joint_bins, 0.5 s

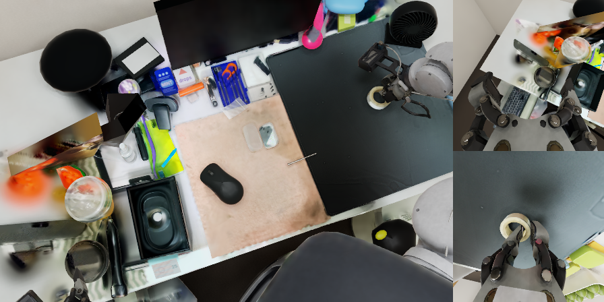R joints -39 13 -10 -93 2 -5 17, 187 -598 24, 26 -3 -96, -9 -100 0, 15. L joints 88 -83 -93 -127 79 -6 -65, 459 248 231, 81 -10 -57, -14 -99 -2, 121. Camera 225 5 1162, 15 -19 -97, -78 -63 0

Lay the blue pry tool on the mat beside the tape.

129 136 130 121 128 128 132 57 128 128 128 128 128 128 128 255
